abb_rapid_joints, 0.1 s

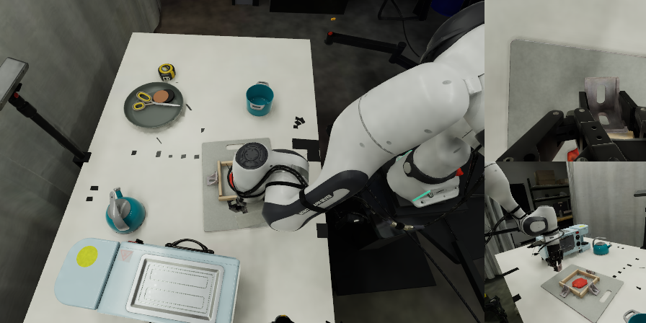R joints 32 29 -25 -127 26 152 67, 539 53 74, 0 1 -100, 98 18 0, 35. Camera 585 343 930, -4 -48 -88, -100 8 0
MoveAbsJ [32.4,29.1,-25.0,-126.7,26.2,151.9,67.3], vmax, fine, tool0;
g_MoveTo 35.5;

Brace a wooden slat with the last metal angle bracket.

MoveAbsJ [30.4,33.8,-25.2,-121.2,28.6,149.9,71.5], vmax, fine, tool0;
g_MoveTo 0.0;
